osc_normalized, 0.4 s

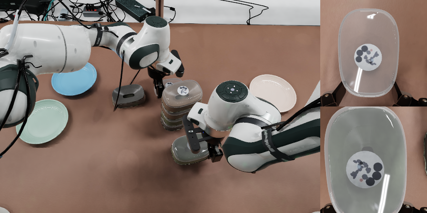R 283 -176 36, -2 -2 -100, 97 23 -3, 82. L 555 9 9, -3 -2 -100, -97 -23 4, 80. Camera 0 0 802, 51 0 -86, 1 -100 1

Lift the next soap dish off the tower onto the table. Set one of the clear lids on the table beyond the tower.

[-0.008, -0.004, -0.088, 0.008, 0.004, 0.000, -0.64, -0.003, -0.002, -0.002, 0.001, 0.003, -0.006, -0.57]
